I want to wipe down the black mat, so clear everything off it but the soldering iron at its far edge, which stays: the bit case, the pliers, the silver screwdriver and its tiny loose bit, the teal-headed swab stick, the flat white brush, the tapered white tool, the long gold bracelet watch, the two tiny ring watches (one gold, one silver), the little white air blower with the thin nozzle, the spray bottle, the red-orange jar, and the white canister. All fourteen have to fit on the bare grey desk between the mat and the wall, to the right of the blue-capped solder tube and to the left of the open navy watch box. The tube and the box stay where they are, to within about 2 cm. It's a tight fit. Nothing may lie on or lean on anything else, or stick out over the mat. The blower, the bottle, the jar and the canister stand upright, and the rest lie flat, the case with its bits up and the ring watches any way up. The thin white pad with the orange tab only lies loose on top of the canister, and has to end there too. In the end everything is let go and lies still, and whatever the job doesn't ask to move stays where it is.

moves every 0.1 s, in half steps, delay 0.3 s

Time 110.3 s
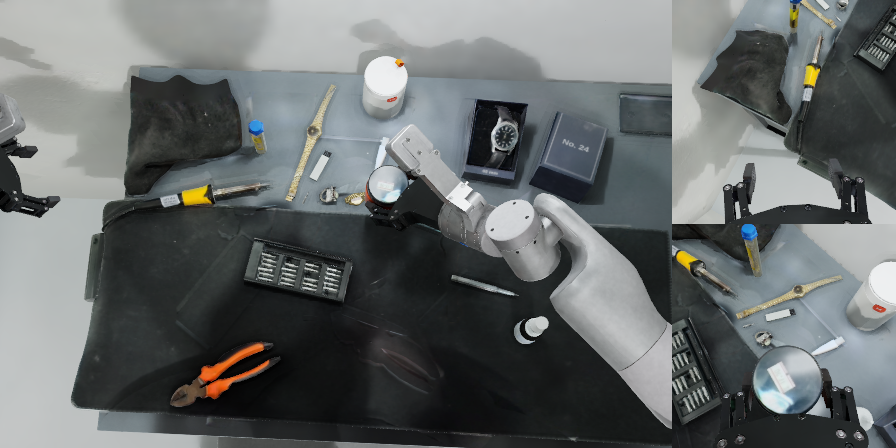C574 R519774340446571546565500576061e610729253 L407756337551582527547500412070e374699241

R453502554500506500490
R452500557500508500490
R454502556500508500490
R451502555500506500490
R454502556502508500490
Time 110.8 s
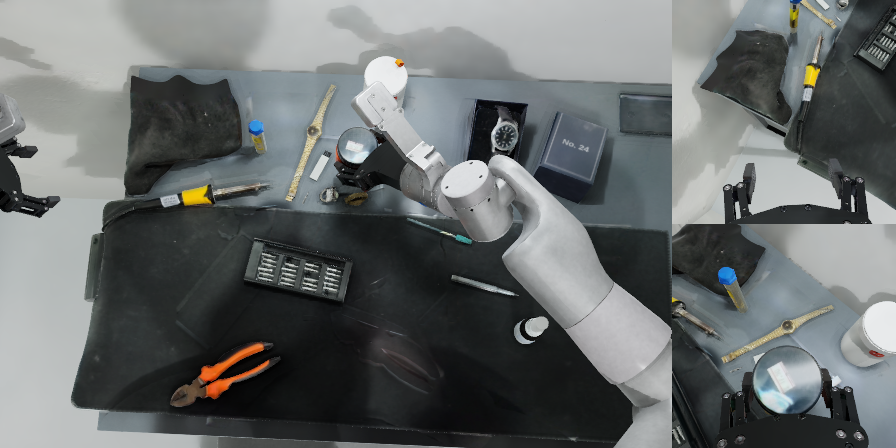C574 R509775355449570550571501571061e597734265 L407756337551582527547500412070e374699241

R454502556502508500490
R453504554500506500490
R454506556500508500490
R453506554502508500490
R453514552502506500490e431482531
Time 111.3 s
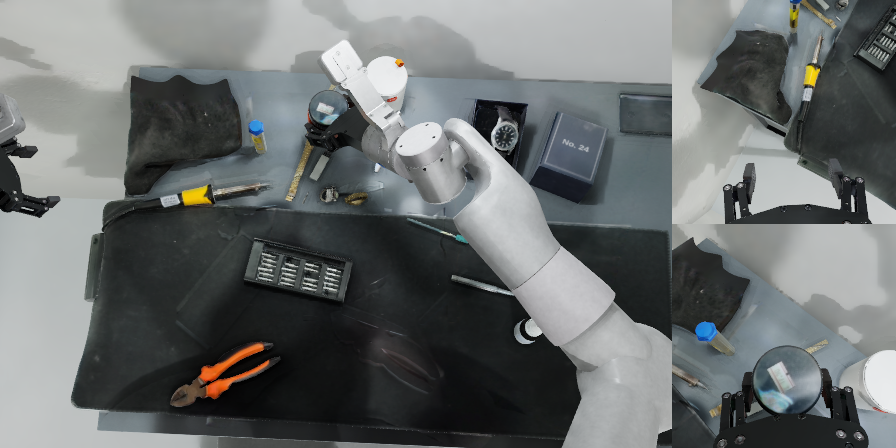C574 R498777369453570553576501565061e582735274 L407756337551582527547500412070e374699241

R455520552500506500490
R465534541500508498490
R469544532501508498490
R481552515
R490550500
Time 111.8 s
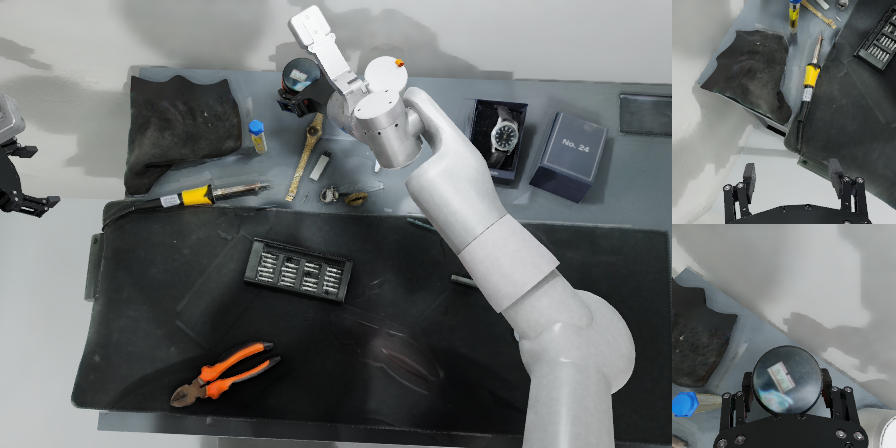C574 R489781383457570557580501559061e566732282 L407756337551582527547500412070e374699241

R497544497
R499536496
R497524497
R497520497
R495514497500500500514
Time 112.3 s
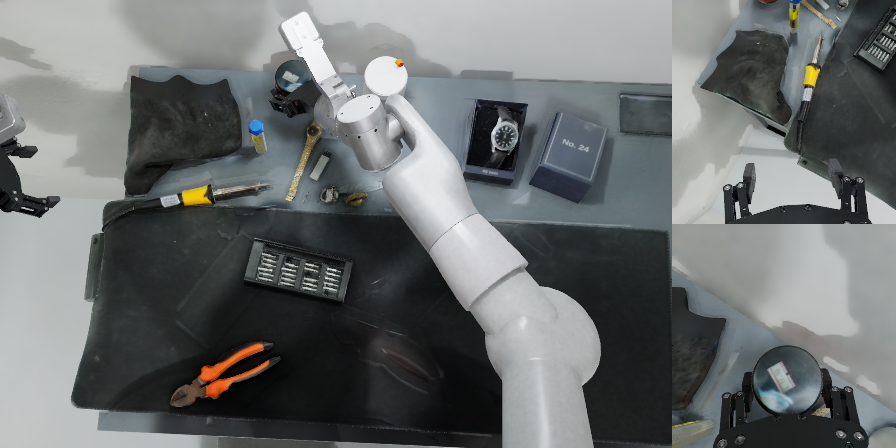C574 R486791387459570559582501557061e557733282 L407756337551582527547500412070e374699241

R495508497500500500510
R497504497500500498508
R499504496
R497504497
R498504499
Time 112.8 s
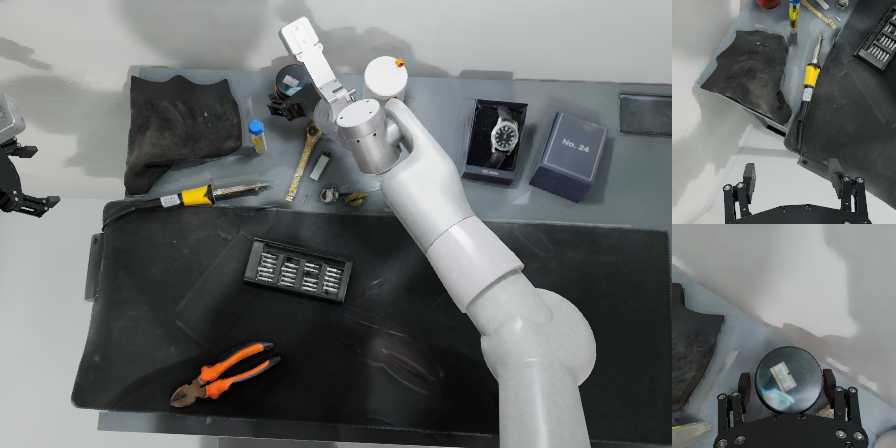C574 R486794387459570559582501557068e556734282 L407756337551582527547500412070e374699241

hold
R503498495
R506492492
R517478484
R523470476
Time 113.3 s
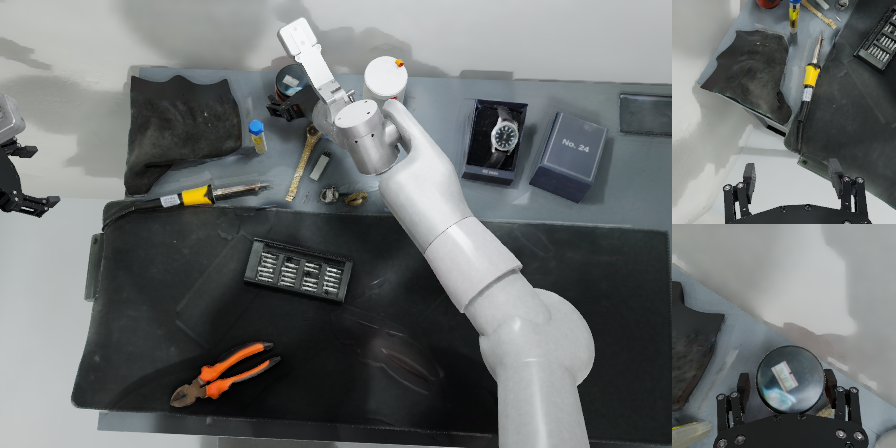C574 R485794386459570559582500557069e557734282 L407756337551582527547500412070e374699241

R529460468
R534452461
R525470477
R513494495
R504502499
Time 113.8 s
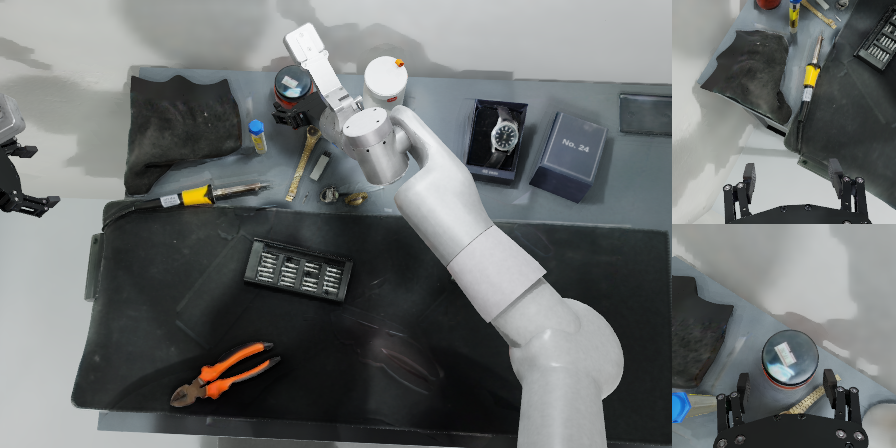C574 R489787380459570558582500557069e565736280 L407756337551582527547500412070e374699241

hold
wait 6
R515488486500498500500
R530474470
R546480460
R549492453500498500500
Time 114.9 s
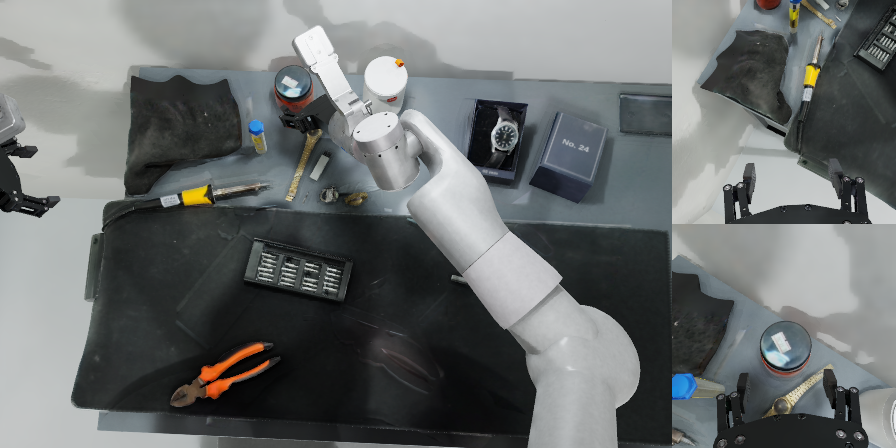C574 R491784377459570558582500557069e571737278 L407756337551582527547500412070e374699241

R550502449
R552504451498498500500
R551506449
R554504450
R551504449500498500500
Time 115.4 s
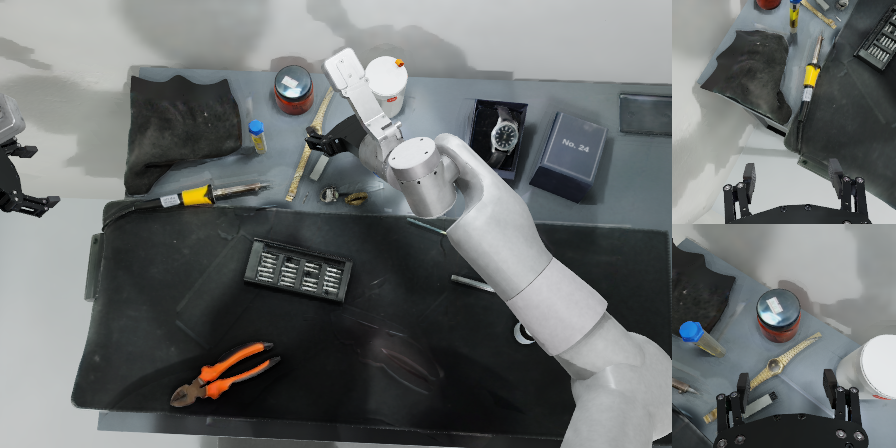C574 R502780366458570558581500559069e585739271 L407756337551582527547500412070e374699241

R551504449e560486457
R552504451e559480455
R552504453500498498500
R552504451
R551502449
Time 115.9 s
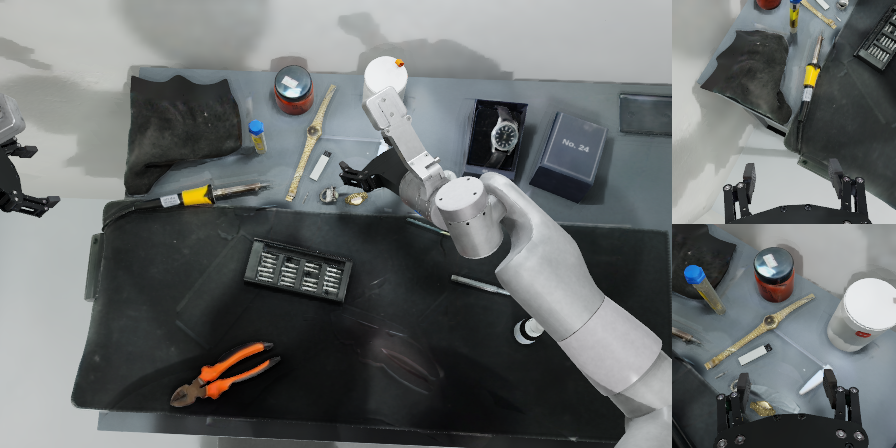C574 R514779353456570557580501560069e599738260 L407756337551582527547500412070e374699241

R551502449500498500495
R550504449500496498495
R554504450500498498494
R552502451
R554504450500500498495
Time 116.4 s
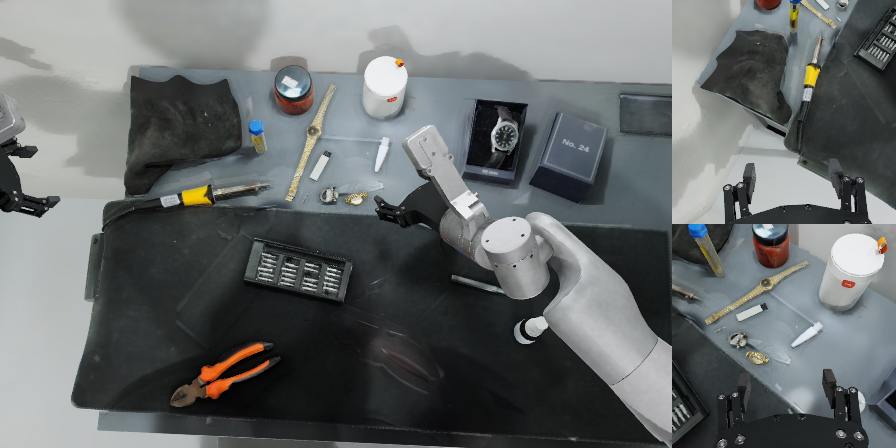C574 R526779340455570555578501562067e612732247 L407756337551582527547500412070e374699241

R551504449
R551502449500498498500
R551502447
R554504450500498498495
R553504448500498498495
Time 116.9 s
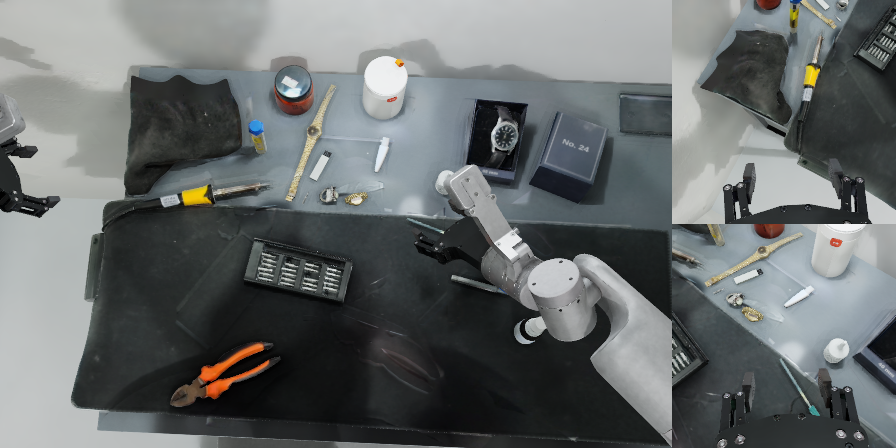C574 R538779328454570555577501563060e621722232 L407756337551582527547500412070e374699241

R555506448500500498495
R555506446
R555506446497498497500
R553506446
R553504448
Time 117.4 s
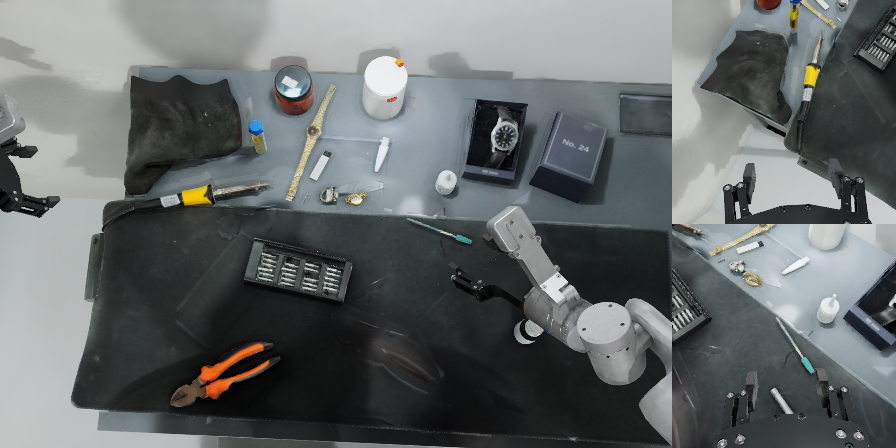C574 R550778315453569555576500565055e626705218 L407756337551582527547500412070e374699241

R553504446498498499500
R553504448
R555504448500498498500
R553504446e476434479
R553504448e475442481
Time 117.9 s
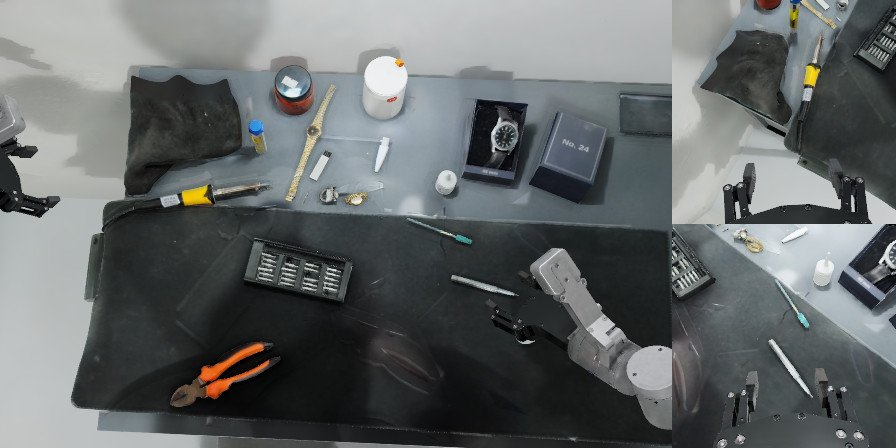C574 R563778302452570553575501566054e624687208 L407756337551582527547500412070e374699241

R535506467
R530504472499498496500
R529500468
R536502469
R523502482
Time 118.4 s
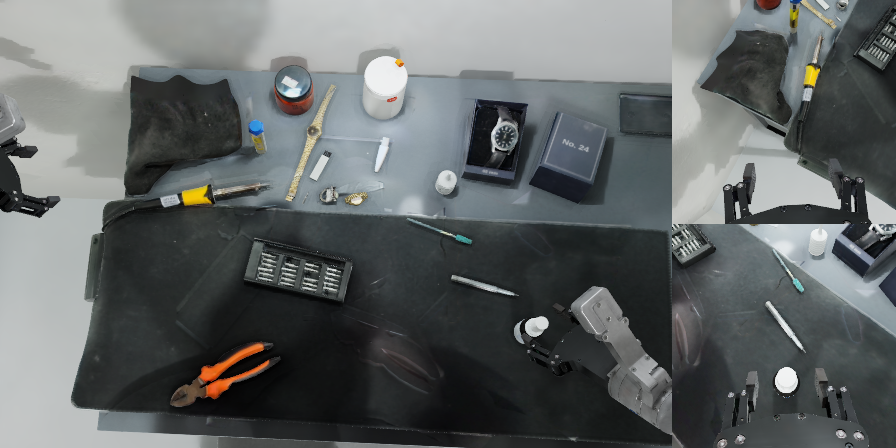C574 R573779291452570553574500567054e619674203 L407756337551582527547500412070e374699241

R519502483
R516502482e496502482
R519504483e498504482
R515496492
R512498491
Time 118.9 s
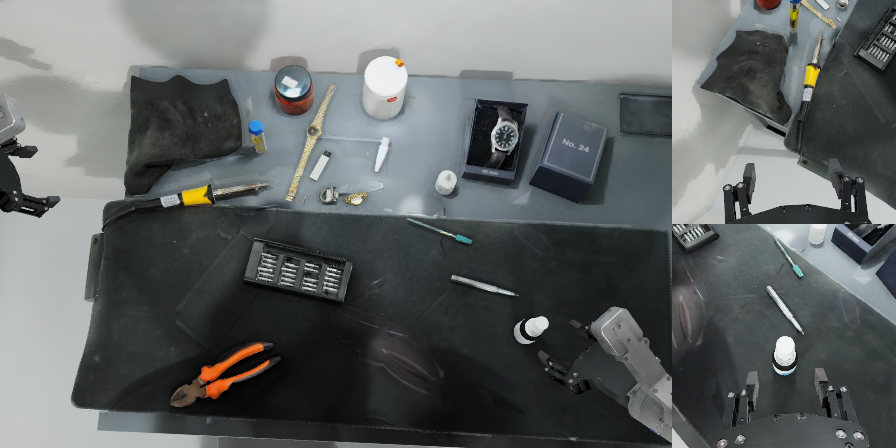C574 R578779285452570552574500568054e617670201 L407756337551582527547500412070e374699241

R512500491
R512500489500498500500
R512500489
R509502494
R505502497e502508491
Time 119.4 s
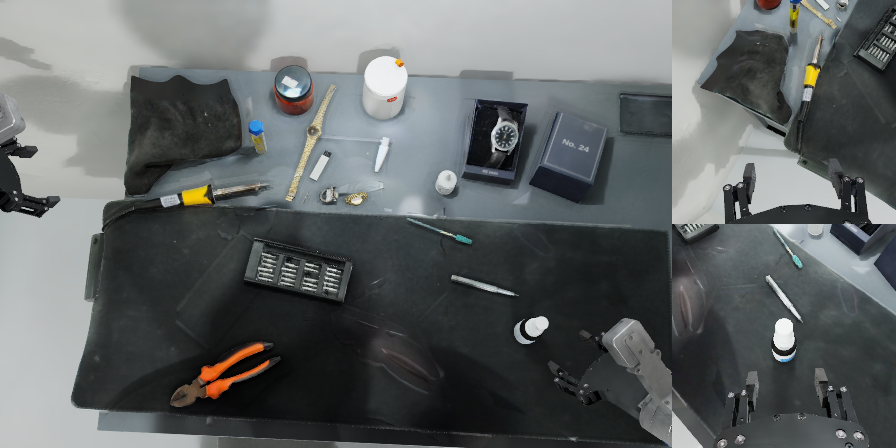C574 R581779282452570552573500568054e616669198 L407756337551582527547500412070e374699241

Re502508491
hold
hold
hold
hold
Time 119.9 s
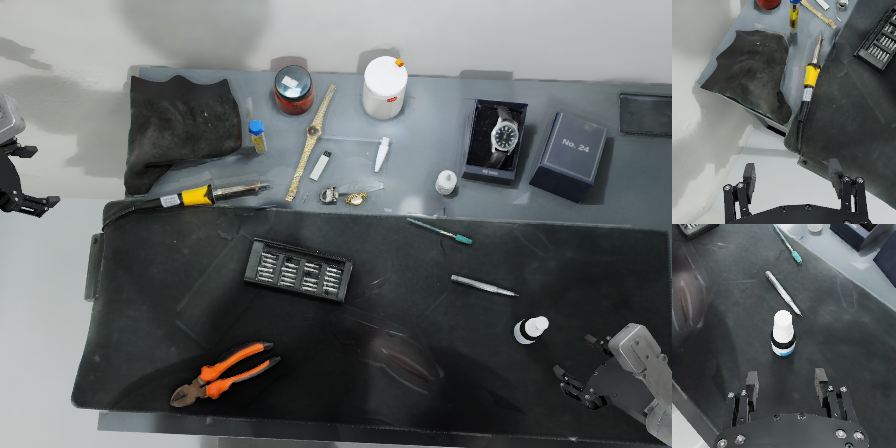C574 R583779281452570552573500568054e616670197 L407756337551582527547500412070e374699241

hold
R492512508
R483522516
R473532525
R470540530
R466544531
R466542529
R471534525
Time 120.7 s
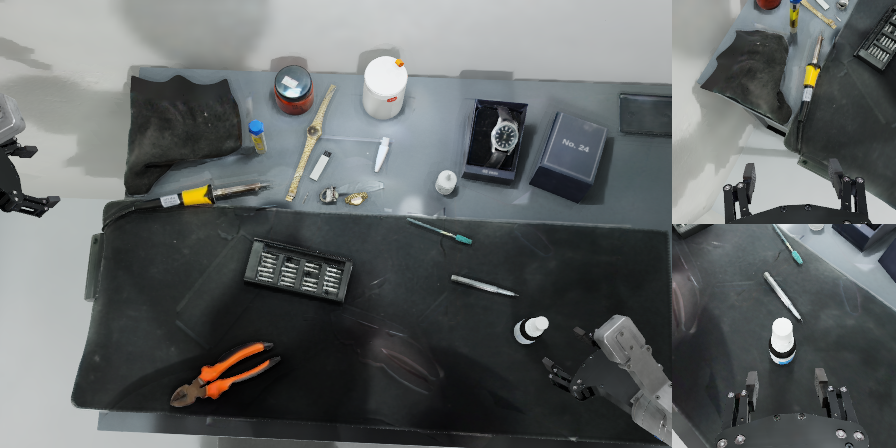C574 R580784285452571552573499568054e619675200 L407756337551582527547500412070e374699241

R476528522
R483522516
R486518511
R492514508
R492510508
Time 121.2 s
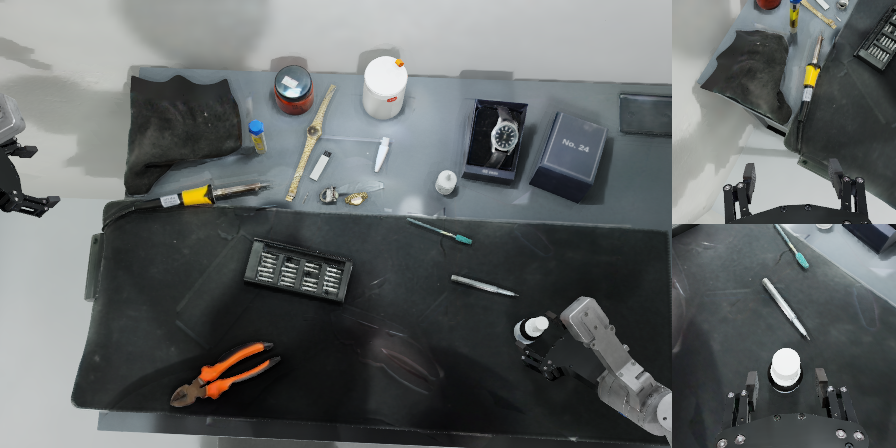C574 R573793292452570552573500568054e624686207 L407756337551582527547500412070e374699241

R495506505498500500469
R499502502500500500469
R500500502500500500480
R500500500500500500490
R500500500500500500490
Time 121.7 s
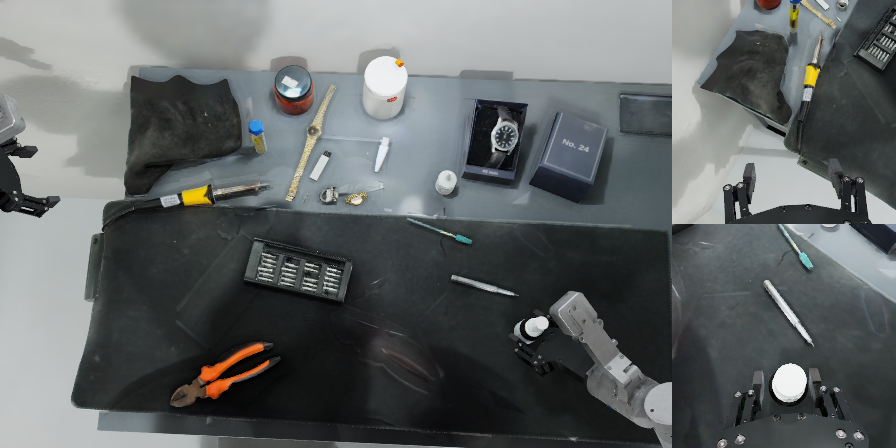C574 R571796293451571552573500568038e625690209 L407756337551582527547500412070e374699241

R500498500500500500490
R500494500
R500488500
R502476500
R502466501
R502456501
R502450501
R503468503
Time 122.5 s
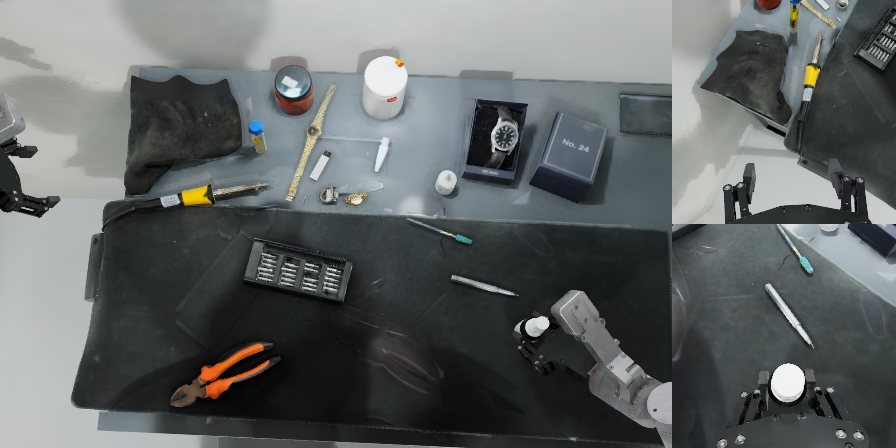C574 R571793293451571551573501569033e624688208 L407756337551582527547500412070e374699241

R503490503
hold
hold
R480496513500496500490
R459494528500492500490
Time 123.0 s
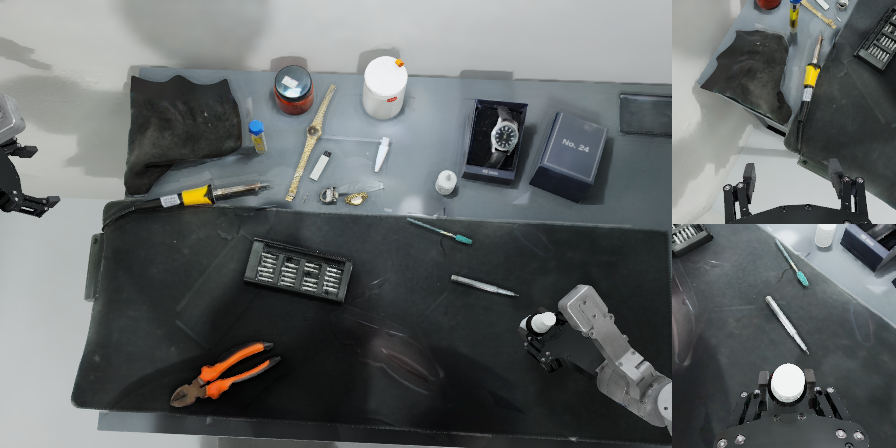C574 R571786293451571551573500569033e623684205 L407756337551582527547500412070e374699241

R444492540502490501490
R440492541502490501490
R442492543500488502490
R443492544502488501490
R441492545502490501490
R440492543502490501490
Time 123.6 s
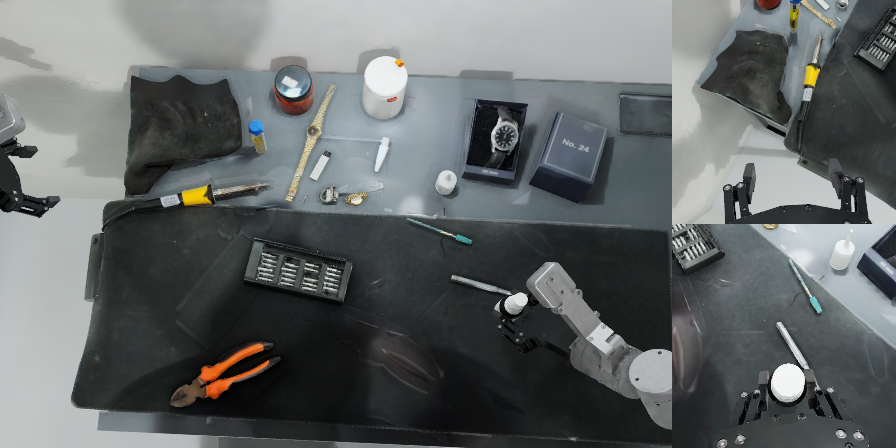C574 R561785301448571547568501573033e625693210 L407756337551582527547500412070e374699241

R441490545502488501490
R440492543500488502490
R439490545502490501490
R441490545502490501490
R440488543502488501490
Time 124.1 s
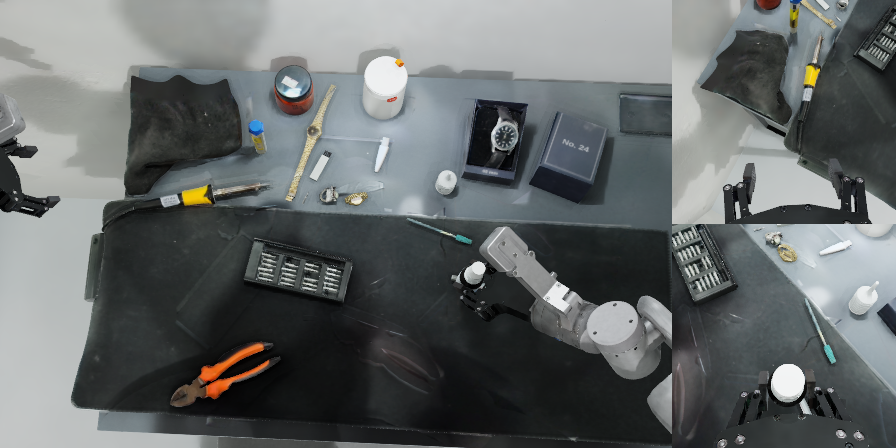C574 R547784311444571542561501580033e626708221 L407756337551582527547500412070e374699241

R441490545502488501490
R438490543501488504490
R440490543500490502490
R440490543502490501490
R440490541502488501490e461540559
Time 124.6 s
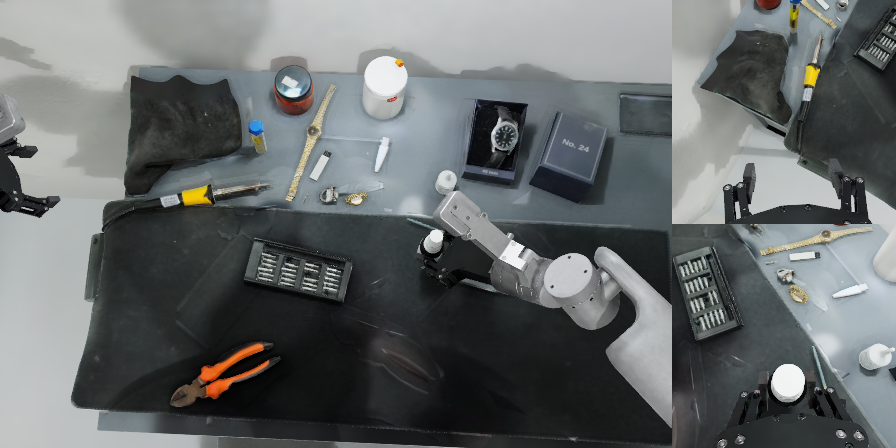C574 R533783321440571537553500585033e621721235 L407756337551582527547500412070e374699241

R442494541500488500490e456536558
R438492542500490502490
R440490543500490502490
R440490541500490502490
R442492543502490500490
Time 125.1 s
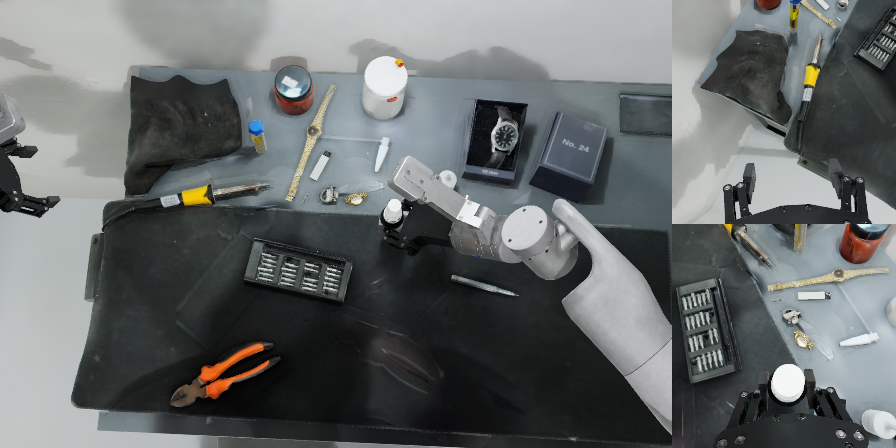C574 R519782332437571531544500590033e612730250 L407756337551582527547500412070e374699241

R442492541500488500490
R440490543500488502490
R440490543502490501490
R442492541502490500490
R442494541500488500490
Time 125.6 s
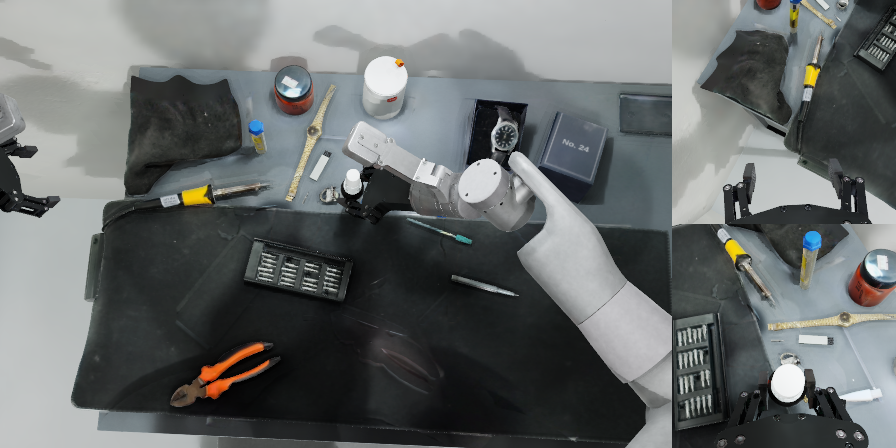C574 R505781342434571525536501593033e600731264 L407756337551582527547500412070e374699241

R440496541500488500490
R440498543502490500490
R442504541502490500490
R443510538502490500490
R454530530500490500490
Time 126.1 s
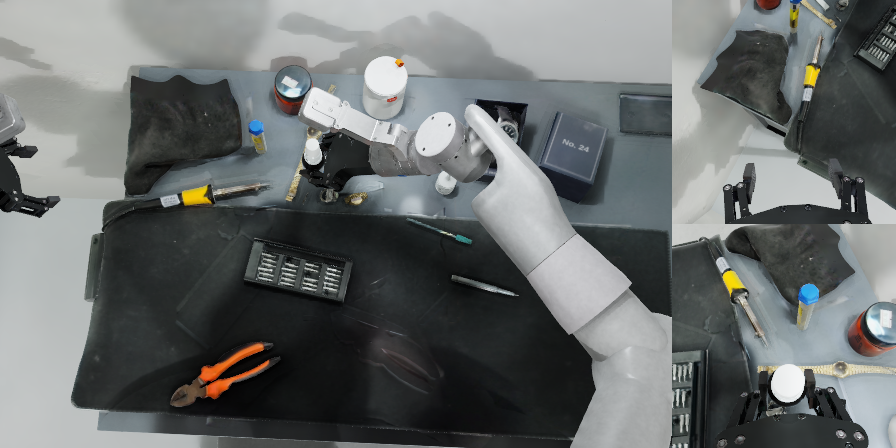C574 R492781353431570518527501596033e584729276 L407756337551582527547500412070e374699241

R462544523500490500490
R480550511
R490544502
R500540498
R500532498
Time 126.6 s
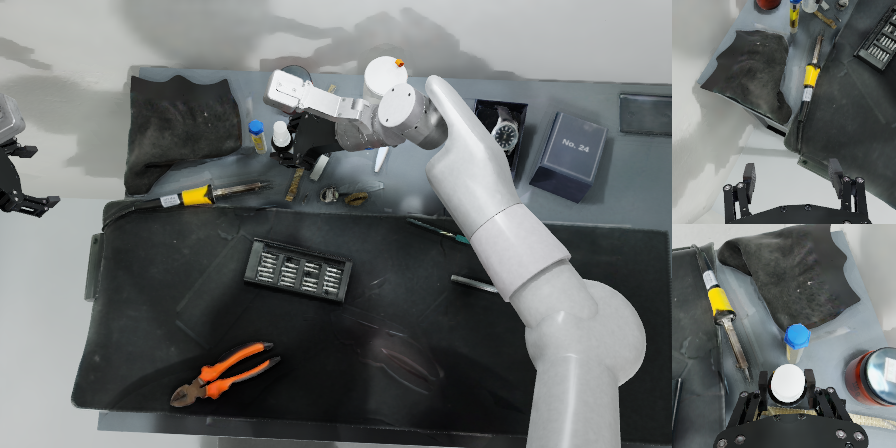C574 R481787361430570513518500598033e567728283 L407756337551582527547500412070e374699241

R498522499
R500518498
R500512498500500500514
R500506498500500500511
R500502498500500500508
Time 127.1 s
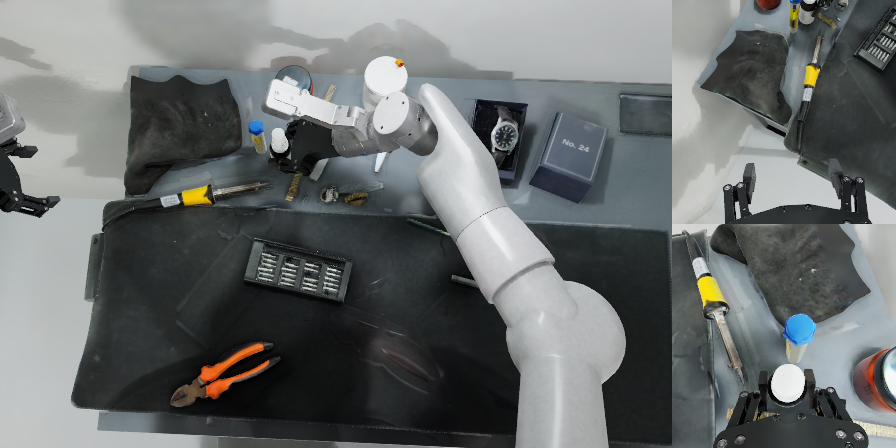C574 R480795361430570513518500598033e562730283 L407756337551582527547500412070e374699241

hold
hold
hold
R506498501
R512492499
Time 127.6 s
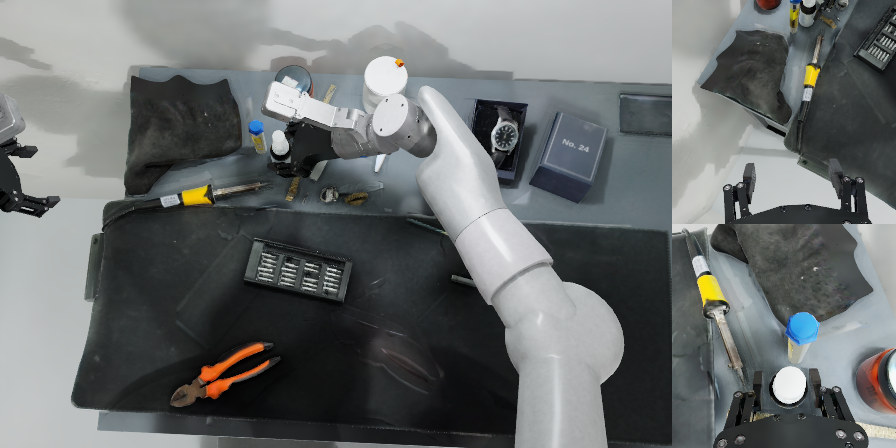C574 R480796360430570513518500598043e563730283 L407756337551582527547500412070e374699241

R524478496
R532468496
R544454496
R552446494
R535464500
R513486503
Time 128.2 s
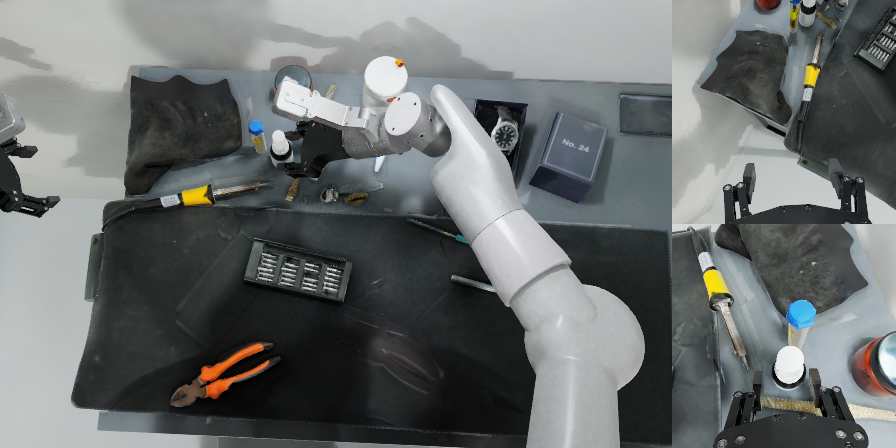C574 R485791359430570512518501598043e568730282 L407756337551582527547500412070e374699241

R500496498
hold
Re498508499
Re496508499
R495502497
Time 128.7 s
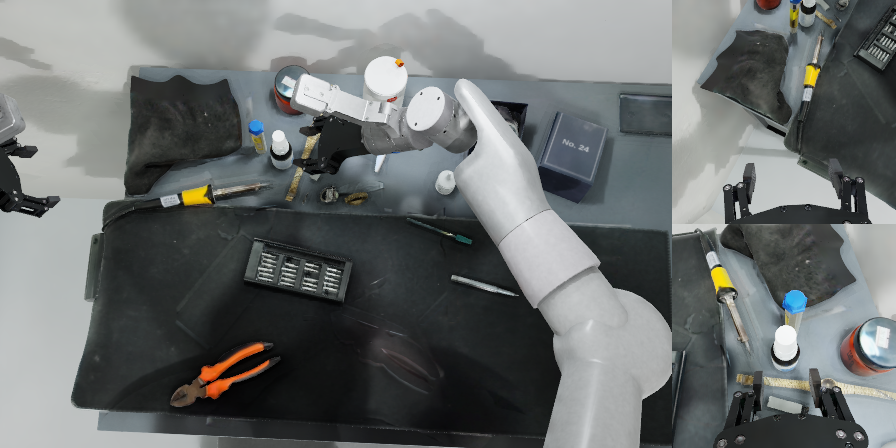C574 R490786359430570513518500598043e575728281 L407756337551582527547500412070e374699241

R496500499
hold
hold
hold
hold
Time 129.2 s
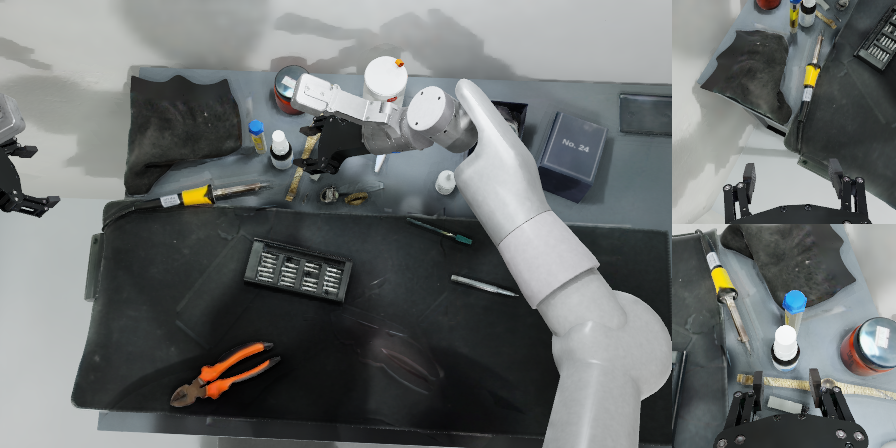C574 R490786359430570513518500598043e575729281 L407756337551582527547500412070e374699241

hold
R496504474500494498500
R490506449499488496500
R493508436499484494500
R499508434501484494500
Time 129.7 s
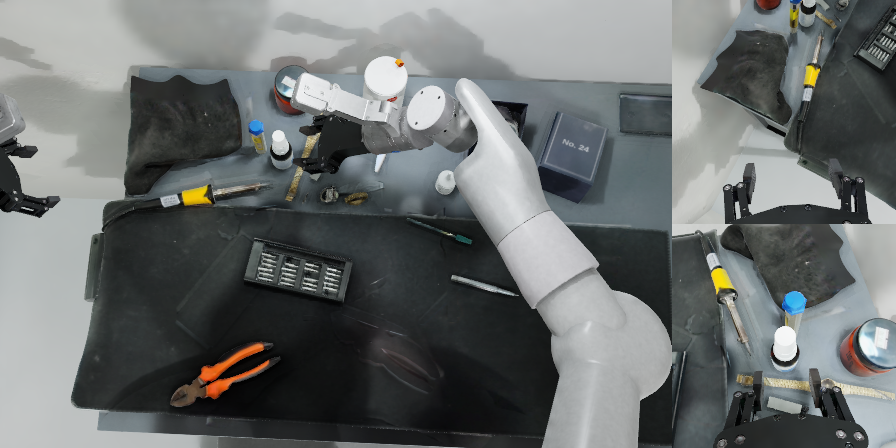C574 R490786358430570512517500598043e575729281 L407756337551582527547500412070e374699241

R505508435501486494500
R507510435499486494500
R509508434501486494500
R509508434501486494500
R509508434501486494500
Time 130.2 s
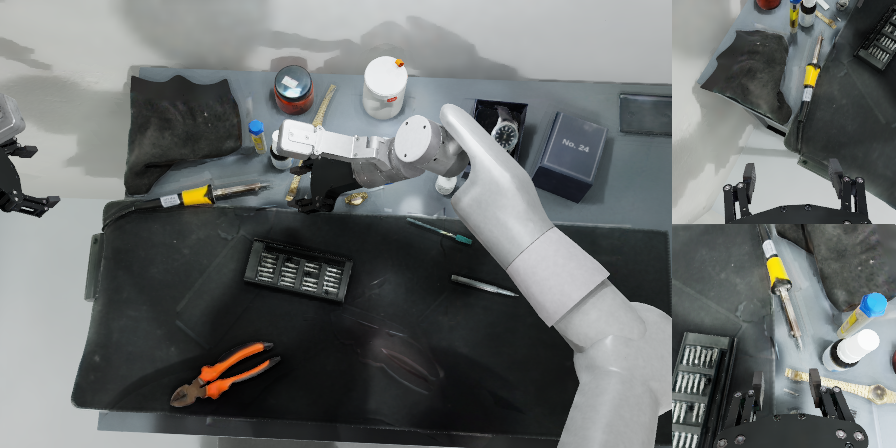C574 R488787342432573502504500600043e582730278 L407756337551582527547500412070e374699241

R507508433501486494500
R500508432501486494508e519510483
R496508433501486494508e513512487
R488506433499486496509
R485508436501484496505
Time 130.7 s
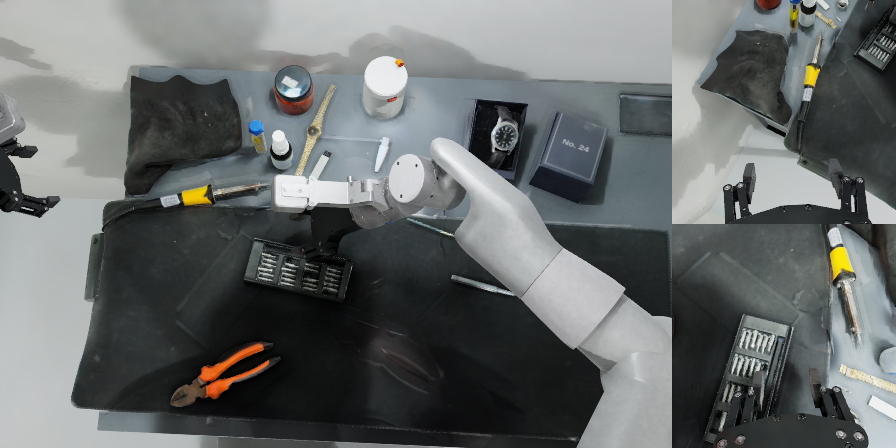C574 R489789325437577494491500600044e588730274 L407756337551582527547500412070e374699241

R477508440501484494506
R472506441501484494500
R463504441501484496506
R460504444503484495500
R456504447503484495500
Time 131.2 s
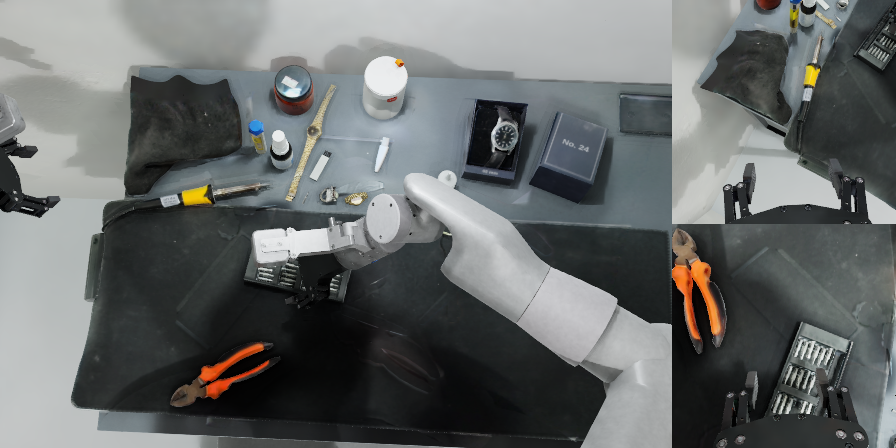C574 R485791308442580486478501598056e589731273 L407756337551582527547500412070e374699241

R454502447503484495500
R455502449503484495500
R455502449503484495500
R472500470501492498500
R477500471502492500500
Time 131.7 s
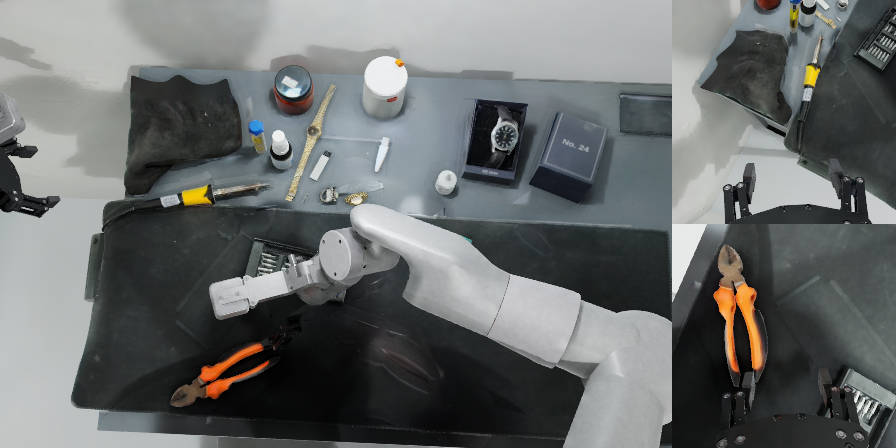C574 R475792294448583480465501594060e582732276 L407756337551582527547500412070e374699241

R478504468501490498500
R475502463501490498500
R485500481501494498500
R490500484502494500500
R491502481
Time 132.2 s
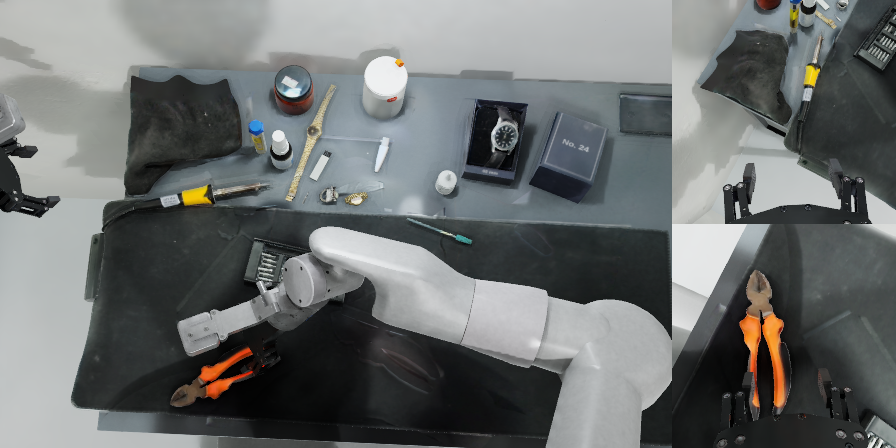C574 R467793285453585477457501590060e576733279 L407756337551582527547500412070e374699241

R491502480502494500500
R494502483501494498500
R494500485
R492500485502496500500
R492500485
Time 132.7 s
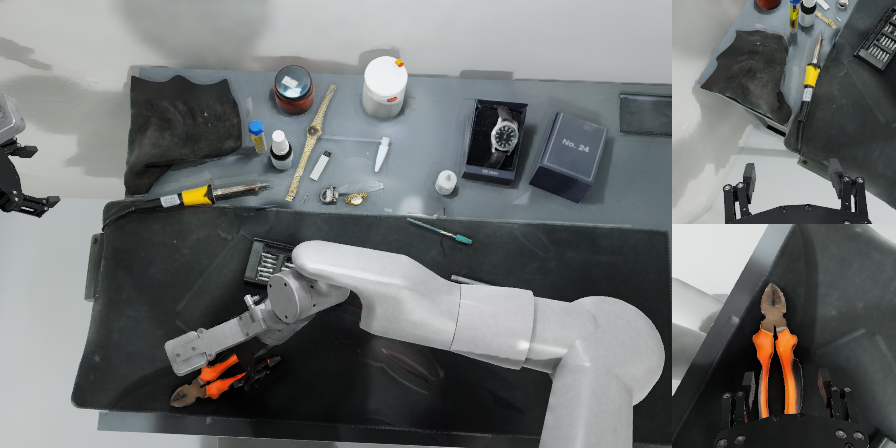C574 R465794281455586475453500588060e573733280 L407756337551582527547500412070e374699241

R495500487500496500500
R496500493
hold
hold
hold
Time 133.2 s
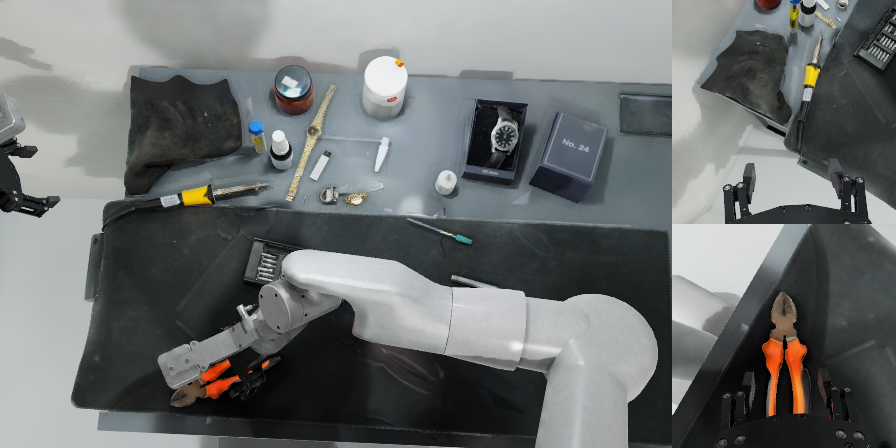C574 R464794278456586475451500587060e571733280 L407756337551582527547500412070e374699241

hold
R493516498
R487530497502498500500
R486532491
R487526491
R490520492
R492516494
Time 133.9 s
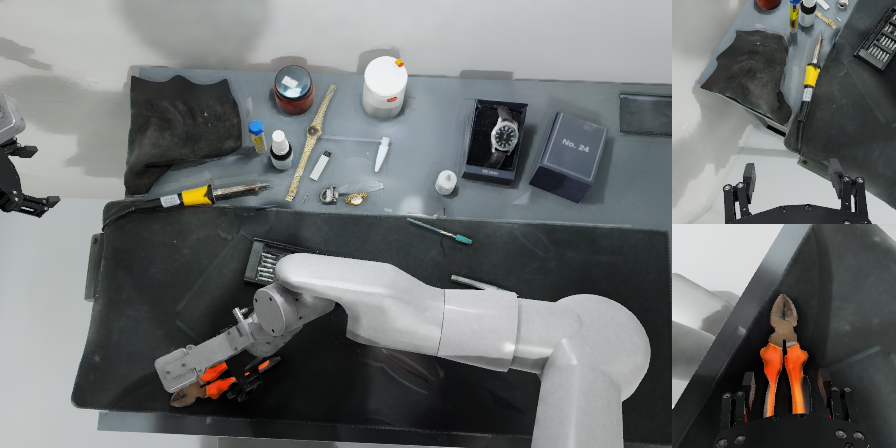C574 R462797277456586475450500586060e569734280 L407756337551582527547500412070e374699241

R495508497500500500474
R498504499500500500474
R498500500500502500483
R500500500500502500491
R500500500500500500491
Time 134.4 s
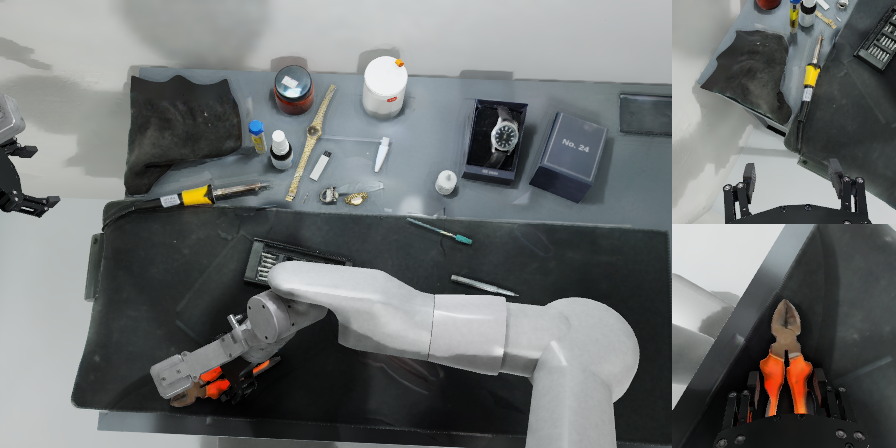C574 R460801276457586475449500586048e567736279 L407756337551582527547500412070e374699241

R500502500500500500491
R500496500
R500490500
R500476500
R500464500
R500454502500500500495
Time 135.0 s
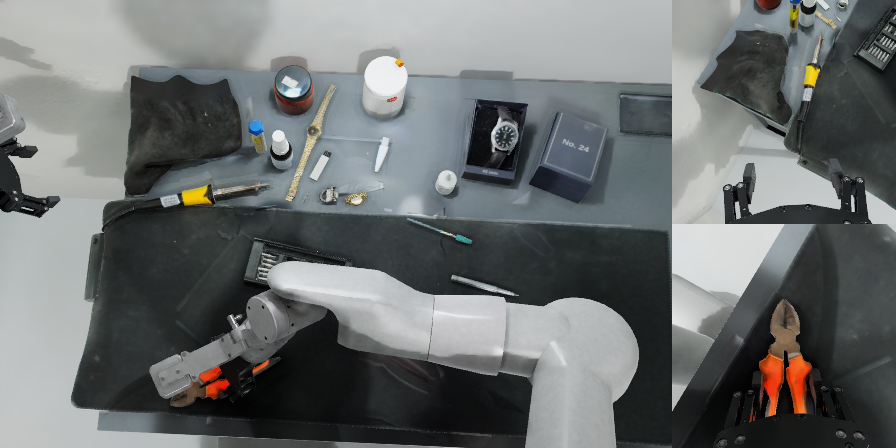C574 R460801276457587475450500587044e567736279 L407756337551582527547500412070e374699241

R500450502500500500495
R499466504502500501495
R499486504500500502505
R500496502
hold
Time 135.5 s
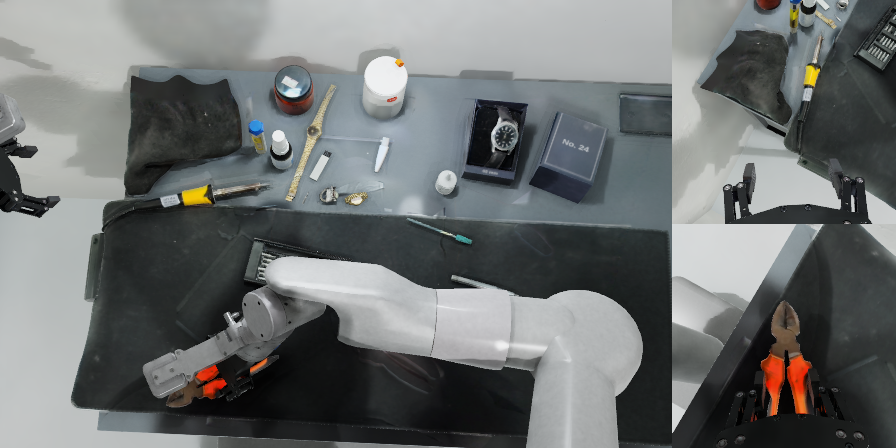C574 R460792275457587475450500586040e567733281 L407756337551582527547500412070e374699241

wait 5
R511496522500512500490
R525494545500526500490
R536496557500532500490
R539498552500534500490
R541498552500534500490
R545496549498532500490
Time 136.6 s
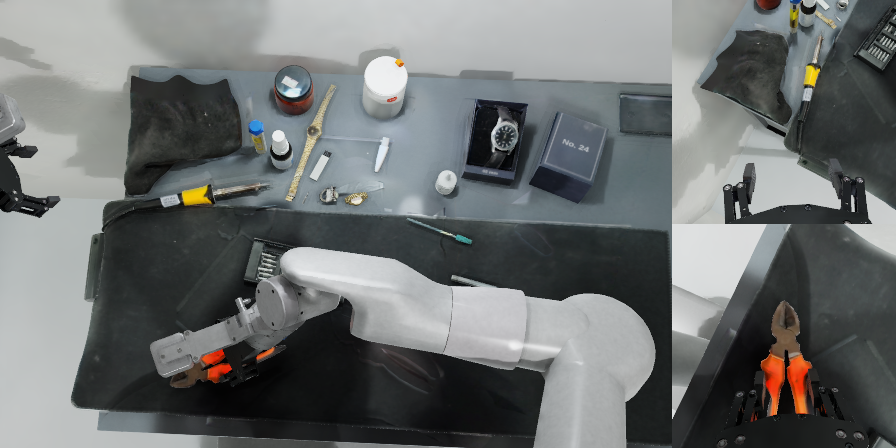C574 R463790282454586480461500592040e572733280 L407756337551582527547500412070e374699241

R547496549500534498490
R548496548500534498490
R546496545498532500490
R548498548500532500490
R548498546500532500490
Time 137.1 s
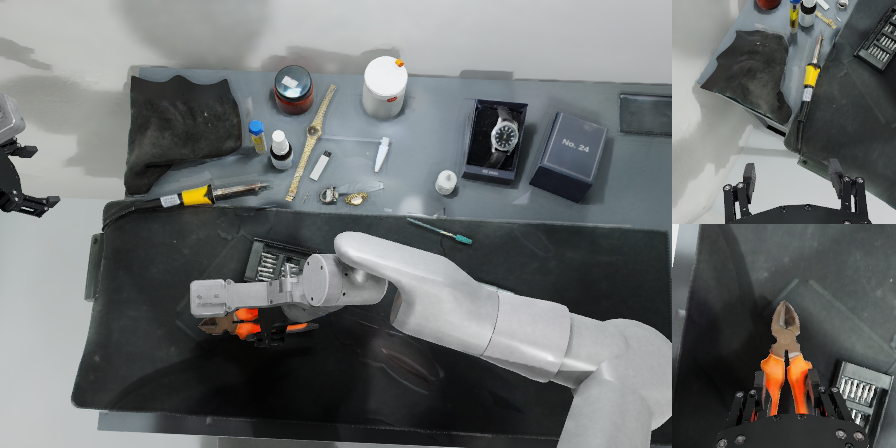C574 R474789296450587496491500600040e582737274 L407756337551582527547500412070e374699241

R546498547498532500490e524510478
R544498547498534500490e524494488
R546498555500534500490
R543494560501534498490
R542494562501534498490e518468508
